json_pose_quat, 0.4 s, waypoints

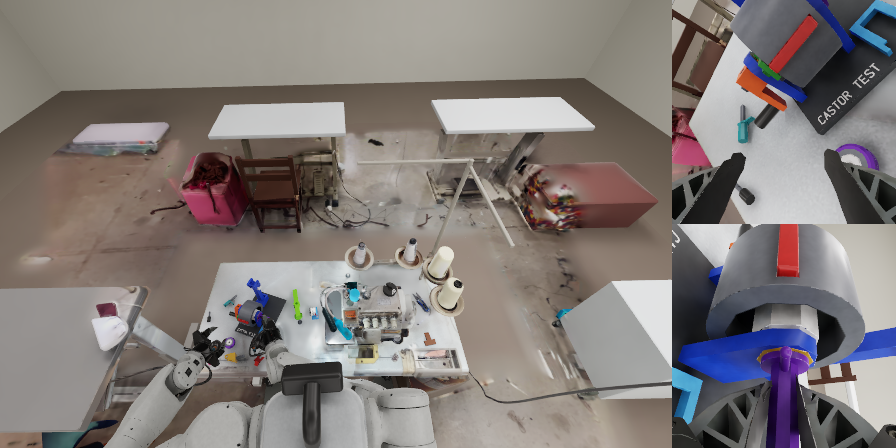R 425 251 77, 86 42 -30, 39 -15 91, 16. L 353 406 107, 76 -14 -63, -61 -47 -64, 59. Camera -71 -56 1216, 66 -2 -75, -5 -100 -2
{"right": {"position": [0.425, 0.251, 0.077], "rotation": [0.231, 0.525, 0.610, 0.547], "gripper": 0.016}, "left": {"position": [0.353, 0.406, 0.107], "rotation": [0.164, -0.761, 0.486, -0.397], "gripper": 0.059}}

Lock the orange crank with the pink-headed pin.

{"right": {"gripper": 0.001}, "left": {"position": [0.301, 0.425, 0.110], "rotation": [0.077, -0.922, 0.205, -0.319], "gripper": 0.047}}
